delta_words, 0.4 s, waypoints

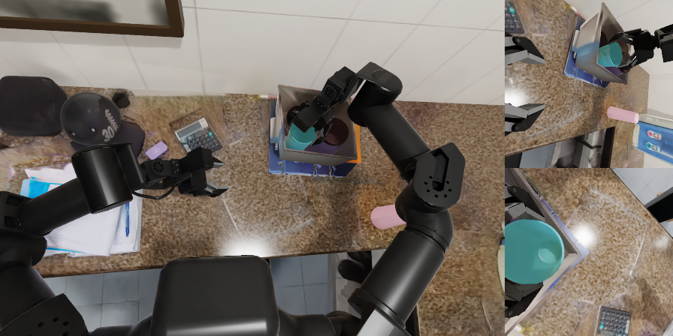R 241 793 347, -19 96 -22, -71 1 70, 82. L -3 750 189, 75 64 16, 21 0 -98, 60. Camera 992, 10 96 28, 99 -11 0

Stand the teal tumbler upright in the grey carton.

R down 18 tipaway 0 close 19 L right 0 tipaway 0 close 1
